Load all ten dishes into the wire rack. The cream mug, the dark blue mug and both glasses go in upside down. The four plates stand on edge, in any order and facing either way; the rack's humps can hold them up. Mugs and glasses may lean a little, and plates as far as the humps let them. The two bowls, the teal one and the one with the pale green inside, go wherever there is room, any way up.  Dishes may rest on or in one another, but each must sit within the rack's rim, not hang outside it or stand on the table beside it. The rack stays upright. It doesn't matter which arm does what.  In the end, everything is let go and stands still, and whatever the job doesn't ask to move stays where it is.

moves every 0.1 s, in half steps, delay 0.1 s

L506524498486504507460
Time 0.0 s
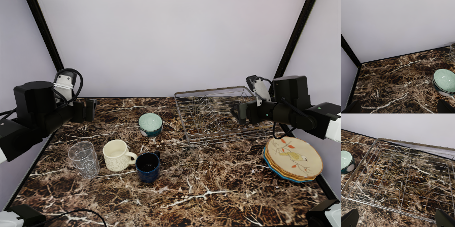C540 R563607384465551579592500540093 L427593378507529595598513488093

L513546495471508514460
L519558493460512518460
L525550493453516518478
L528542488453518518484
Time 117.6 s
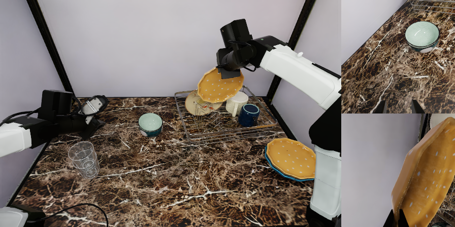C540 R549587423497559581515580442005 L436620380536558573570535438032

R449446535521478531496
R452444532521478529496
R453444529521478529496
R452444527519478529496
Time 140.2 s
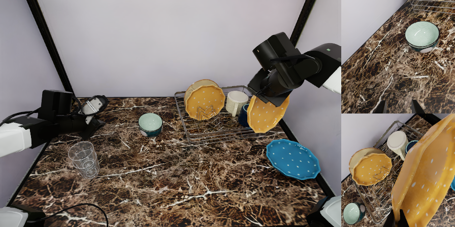C540 R571589380509571570577539450005 L436620380536558573570535438032

R400432588523504572496
R414446570519498559496
R414446575519498561496
R411442580520498563496
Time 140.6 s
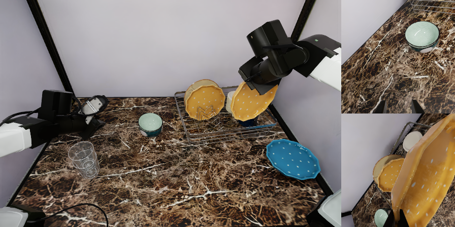C540 R563583390502566575559560446005 L436620380536558573570535438032

R419444571520494557496
R414444581522494562496
R412448586523494566496
R418448575521492559496
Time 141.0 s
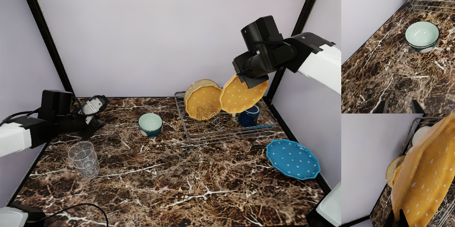C540 R558581399499562578544571445005 L436620380536558573570535438032

R413450585524492562496
R414452581523490560496
R416450580524490562496
R421458572521488554496
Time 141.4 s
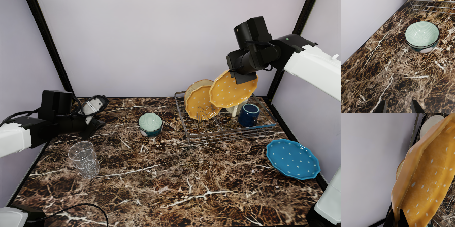C540 R554583408497559581527578444005 L436620380536558573570535438032

R428462561518484547496
R434462548518482540496
R439460543517480536496
R440456540518480534496
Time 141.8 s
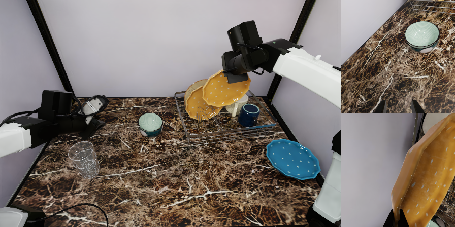C540 R551586414496558581517580443005 L436620380536558573570535438032

R439458538518478532496
R439460538517478530496
R439462538517478530496
R441460538517478530496
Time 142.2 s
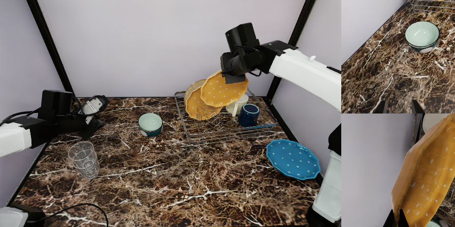C540 R551588416496558581515581443005 L436620380536558573570535438032

R442454533517476530496
R445450530519476529496
R443446526519476529496
R443444526519474529496
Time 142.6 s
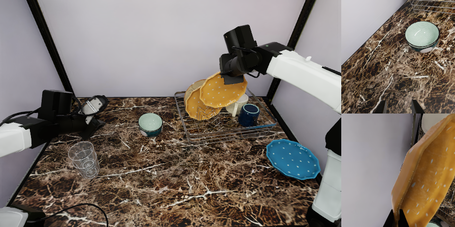C540 R550590417496559581513581442005 L436620380536558573570535438032

R443446524518474528496
R445448524518474528496
R446448521517476526496
R449452518517478524496
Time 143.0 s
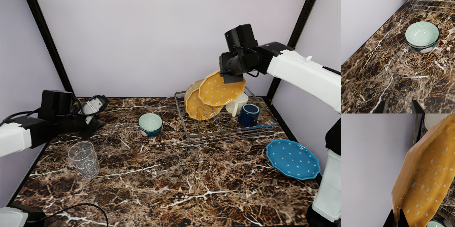C540 R550588418493557582511582444005 L436620380536558573570535438032

R454460514513480519496
R461472509510482516496
R470482506506486511496
R478490504505490507496
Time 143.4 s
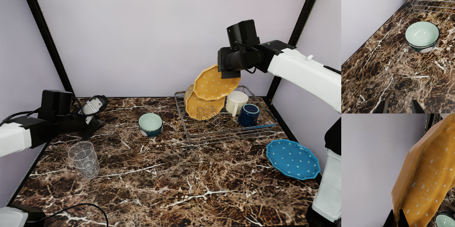C540 R546584420485552584508585449005 L436620380536558573570535438032

R487496500501494504496
R494500500
hold
hold
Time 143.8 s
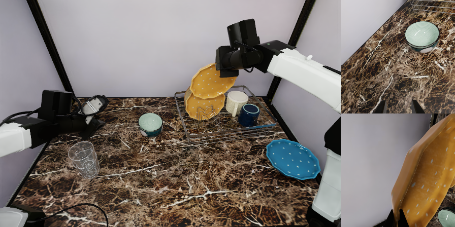C540 R543583420480551584508586450005 L436620380536558573570535438032

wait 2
R498520513495502498496
R495538527492502496496
R495556534488502496496
R498568530486502496496
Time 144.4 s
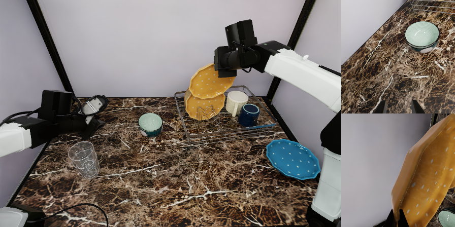C540 R542585423481552583508586449005 L436620380536558573570535438032

R502566518487502498496
R501554510489502500496
R501550504494502500496
R502558499494502502496
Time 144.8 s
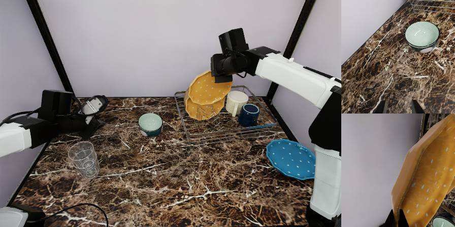C540 R542594427482556581510583445005 L436620380536558573570535438032

R504576492492502501496
R507578483492502501496
R508572476
R509564471
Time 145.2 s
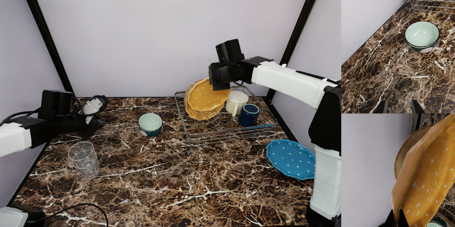C540 R541604427483559579511581442005 L436620380536558573570535438032

R511560471494502502496
R511542471494502502496
R507508476
R505502485495502504496
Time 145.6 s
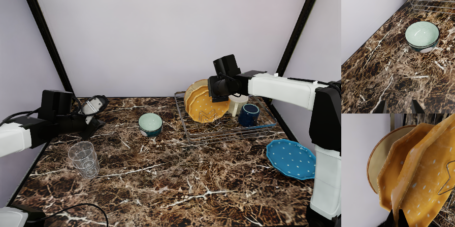C540 R542617425484562577512578439005 L436620380536558573570535438032

R505506490490502501496
R504508494485502501496
R505510496485502501496
R506518500485502499496
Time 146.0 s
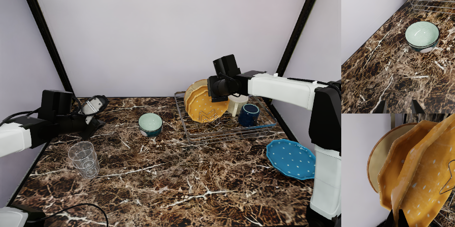C540 R541616426483562577512579439005 L436620380536558573570535438032

R509532497482504498496
R508536499480504497496
R508534499480504497496
R509526497482504498496
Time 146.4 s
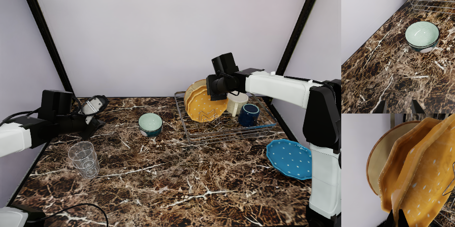C540 R541618428483564574512576437005 L436620380536558573570535438032

R511520494487504498496
R512516492489504500496
R511514490489504500496
R511514490489504500496
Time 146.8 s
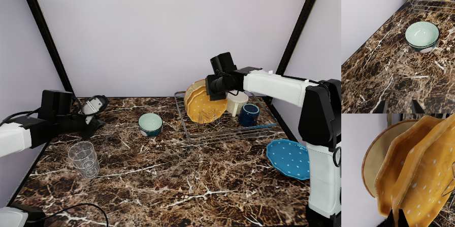C540 R541619428483566573513575435005 L436620380536558573570535438032

R511514490491504499496
R511516490491504499496
R511514490491504499496
R509514490491502499496
R507514489493502498496
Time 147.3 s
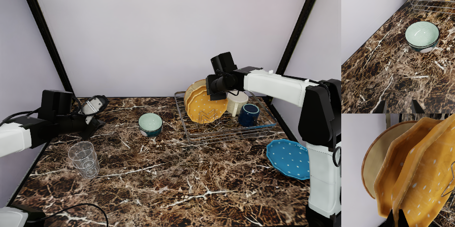C540 R541619428483567572511574434005 L436620380536558573570535438032

R507512491492502496496
R506512492494500496496
R506512492494500496496
R504512494
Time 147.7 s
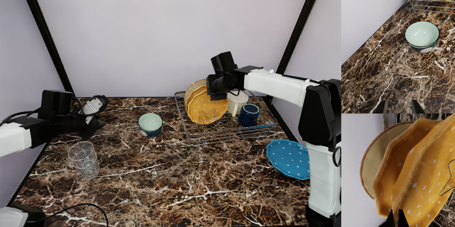C540 R541619428483568572511573433005 L436620380536558573570535438032

R504512494
R504512494
R504512494
R504512494
R504512494
R504510494
R504510494
R504510494
R504510494
R504510494
R504510494
R504510494
R504510494497500497520
R504510494497500497520
R502510495497500499517
R497504499
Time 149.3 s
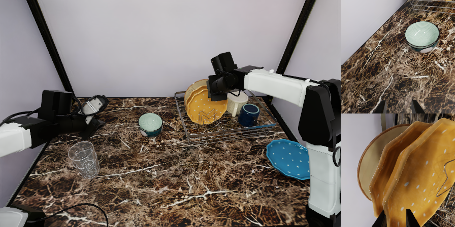C540 R542620427485569571511572432023 L436620380536558573570535438032

hold
hold
hold
hold
hold
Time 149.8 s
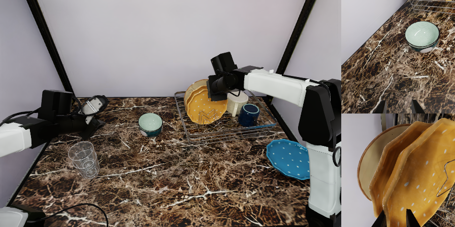C540 R542620428485569571511573432023 L436620380536558573570535438032

hold
R499502496
R499502496
R501502496
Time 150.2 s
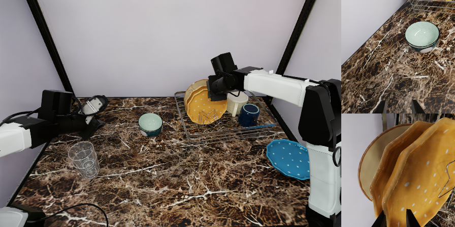C540 R542620428484568571511573433024 L436620380536558573570535438032

R499502496
R501502496
R499502496
R499502496
R499502496
R501502496
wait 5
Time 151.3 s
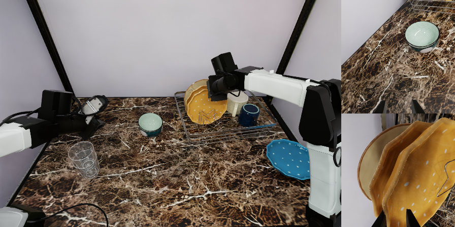C540 R542620427484569571511573432024 L436620380536558573570535438032

R504492486497500497500
R509482471494502496500
R513462453494496489500
R517444439497492484500
R517456433497482473500
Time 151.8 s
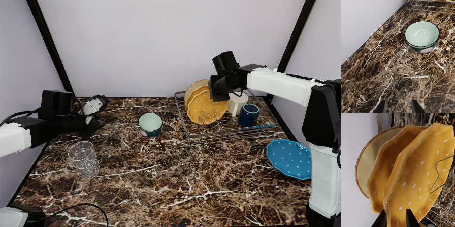C540 R543619424485571568512570430024 L436620380536558573570535438032

R517472433496476465500
R514496436496470459500
R515514440495468455500
R520520442496466453500
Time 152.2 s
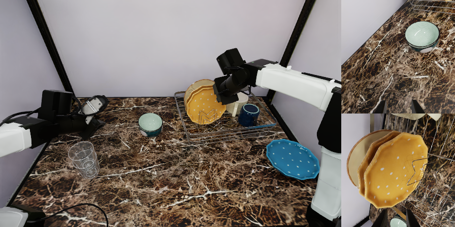C540 R548616413488578562528562427024 L436620380536558573570535438032

R523514445499466454500
R524504447501464455500
R525500449501464455500
R525500451501464455500
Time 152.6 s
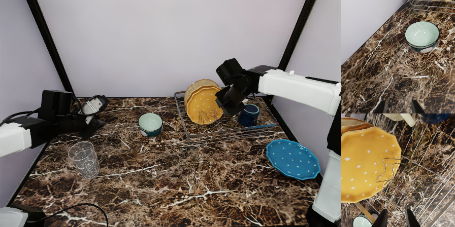C540 R553624399497586551556544429024 L436620380536558573570535438032

R527504450501464455500
R528508448499464454500
R530508447499464454500
R529504450499462456500
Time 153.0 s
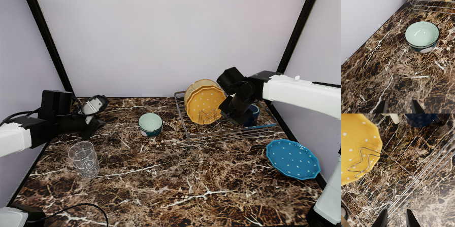C540 R558627388506589545575526439024 L436620380536558573570535438032

R530506447499462456500
R531504449499462456500
R529506450499462456500
R530506451497462456500
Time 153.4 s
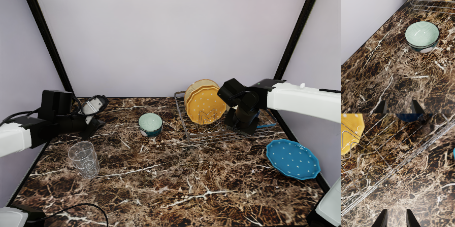C540 R563631377515590540589506454024 L436620380536558573570535438032

R530508451497462455500
R530508453497462456500
R530508453497462456500
R532508457497460456500
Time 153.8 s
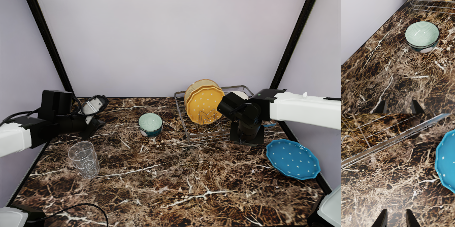C540 R568635365525590537595484472024 L436620380536558573570535438032

R532506459497460456500
R531506462497460456500
R532508463496460457500
R532506465496460457500
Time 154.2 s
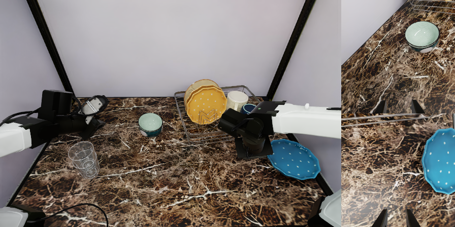C540 R573638357534587535594467490024 L436620380536558573570535438032

R534508469496458457500
R534506471496458459500
R533506474496458459500
R533506478496458459500
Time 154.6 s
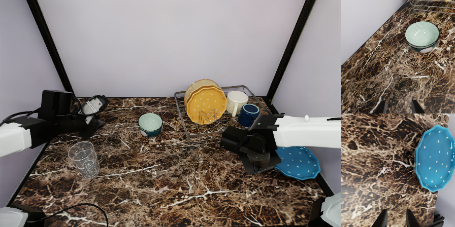C540 R579641348543583536586450512024 L436620380536558573570535438032

R532508482496456459500
R532510489496454459500
R530512496497452461500
R527516512500458470500
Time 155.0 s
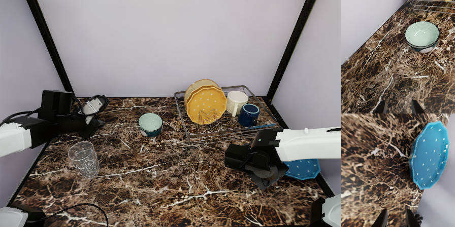C540 R586645341551577539569436535024 L436620380536558573570535438032

R522518526505466479500
R509516537509474488500
R504510541513484495500
R502504542514492497500
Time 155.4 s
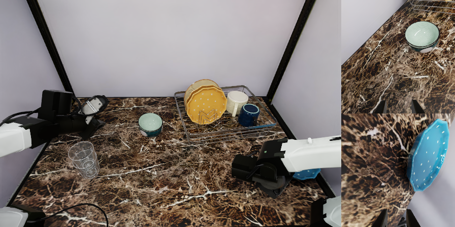C540 R592649339554573542555432548024 L436620380536558573570535438032

R502502537515496499500
R502500535515498499500
R501498534515498499500
R503498533515500499500
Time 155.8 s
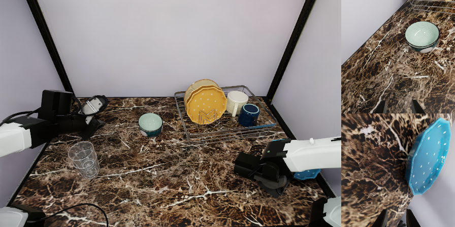C540 R595651341555573542554431549024 L436620380536558573570535438032

R503498533515500499500
R500496530515498499500
R495494529515498499500
R491490529515496499500
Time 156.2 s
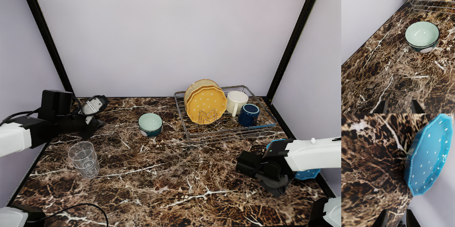C540 R597652342555573541554431549024 L436620380536558573570535438032

R488490527515498499500
R490490527515498499500
R490490527515498499500
R490490525513498500500
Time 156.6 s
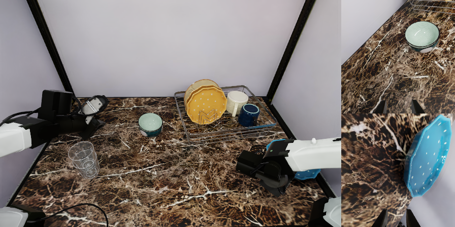C540 R597652342555572542554431548024 L436620380536558573570535438032

R491494518510500499500
R494496513506500500500
R494498506
R493496505
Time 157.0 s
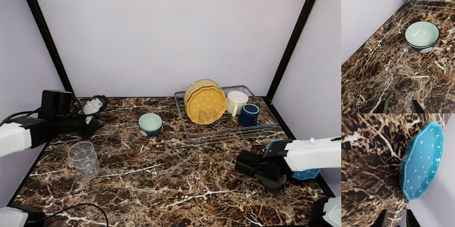C540 R597651344555569546552428546024 L436620380536558573570535438032

R494496502
R496498501
hold
hold
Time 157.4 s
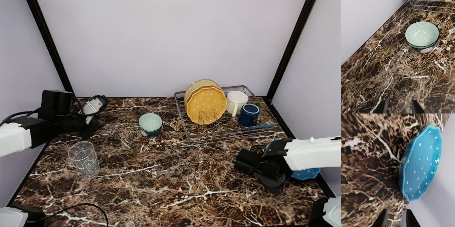C540 R596651345555569547553428545024 L436620380536558573570535438032

hold
R498510513501498504500
R495518527502496506500
R506528536
R520538538501498502500
R531542527497500497500
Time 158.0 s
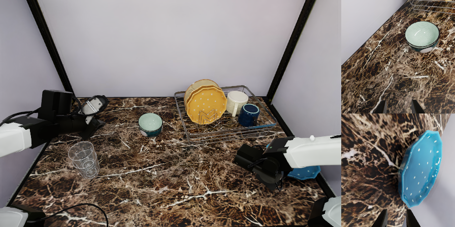C540 R596652349553570547556429543024 L436620380536558573570535438032

R535544522495500493500
R529534517496496495500
R527528516497494497500
R524522515499492496500
